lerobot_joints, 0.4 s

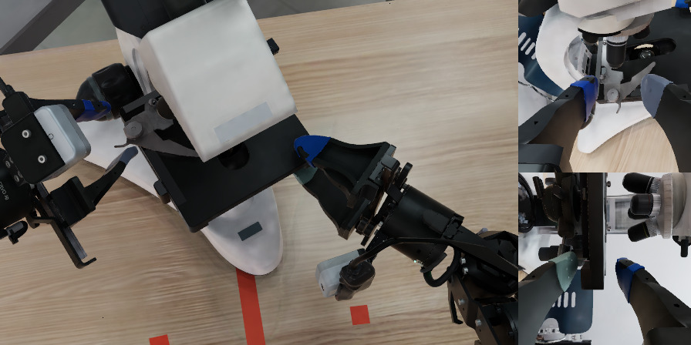R joints 29 13 -20 37 -65 -33 55, 417 -58 173, 67 74 0, 1 -1 100, 35. L joints -50 -42 55 64 -24 -40 -12, 426 100 250, 51 -77 -39, -86 -40 -33, 35. Camera 131 23 824, 39 -6 -92, -15 -99 0
{"right_j1.pos": 29.1, "right_j2.pos": 12.5, "right_j3.pos": -19.9, "right_j4.pos": 36.8, "right_j5.pos": -64.7, "right_j6.pos": -33.1, "right_j7.pos": 55.2, "right_grip.pos": 35, "left_j1.pos": -50.4, "left_j2.pos": -41.8, "left_j3.pos": 54.8, "left_j4.pos": 63.8, "left_j5.pos": -23.9, "left_j6.pos": -40.2, "left_j7.pos": -11.9, "left_grip.pos": 35}

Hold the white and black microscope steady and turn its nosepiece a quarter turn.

{"right_j1.pos": 19.8, "right_j2.pos": 19.8, "right_j3.pos": -17.3, "right_j4.pos": 49.7, "right_j5.pos": -61.8, "right_j6.pos": -29.9, "right_j7.pos": 56.1, "right_grip.pos": 39, "left_j1.pos": -49.5, "left_j2.pos": -48.2, "left_j3.pos": 53.2, "left_j4.pos": 73.1, "left_j5.pos": -29.9, "left_j6.pos": -39.0, "left_j7.pos": -6.3, "left_grip.pos": 37}
